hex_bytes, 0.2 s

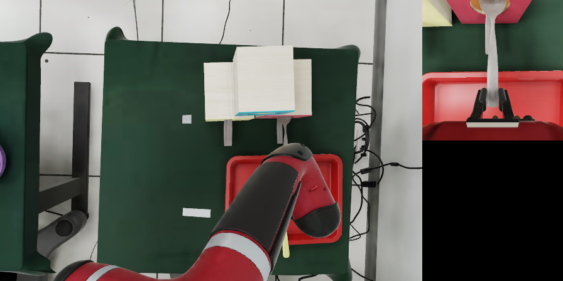R 218 953 -89, -1 96 27, 100 1 1, 15. Camera 1050, 1 100 -2, 100 -1 0

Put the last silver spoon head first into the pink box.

9448068AC8008007D7FFF
